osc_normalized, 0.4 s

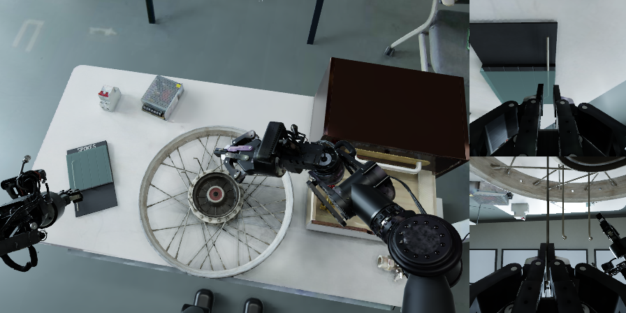R 445 83 213, 15 85 -50, -98 17 0, 3. L 306 488 76, 46 23 -86, -45 90 0, 15. Camera 155 -5 950, 36 7 -93, 18 -98 0

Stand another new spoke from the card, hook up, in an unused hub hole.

[0.020, 0.003, -0.028, 0.000, 0.000, 0.000, 1.00, 0.000, 0.000, 0.000, 0.000, 0.000, 0.000, 0.64]
